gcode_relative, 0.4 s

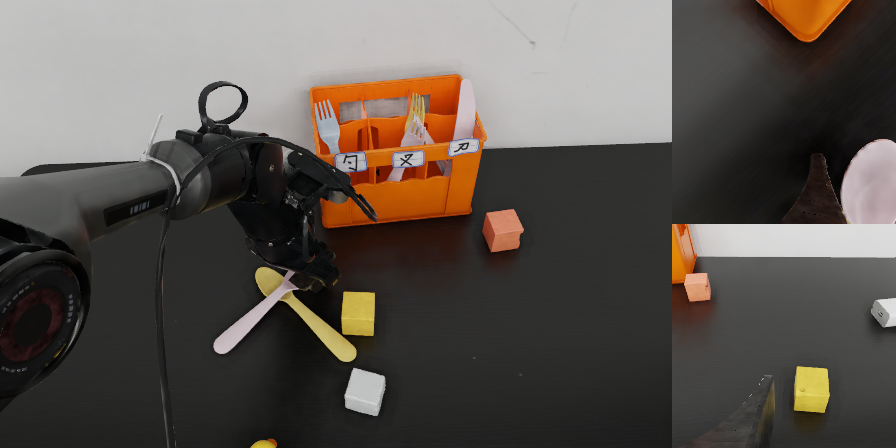R 170 -317 126, 92 -11 -38, -10 -99 5, 100. L 420 94 16, 18 -17 -97, -70 -72 0, 46. Camera 18 38 558, 66 2 -75, -1 -100 -4

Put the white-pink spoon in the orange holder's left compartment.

T2 G91 G1 X0.7 Y0.6 Z0.0 A0.1 B0.1 C0.1 S33.2
